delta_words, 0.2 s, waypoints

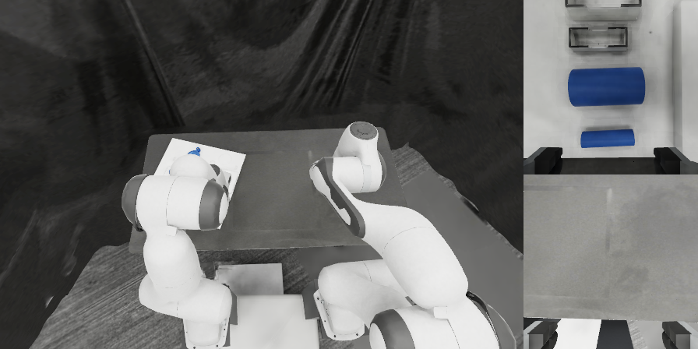R 249 881 449, -1 100 2, 100 1 6, 78. L -184 1147 474, 0 100 0, 27 0 96, 67. Camera 1197, -1 88 47, 100 1 0

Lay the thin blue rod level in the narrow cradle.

L right 2 down 4 near 1 ccw 1 open 1
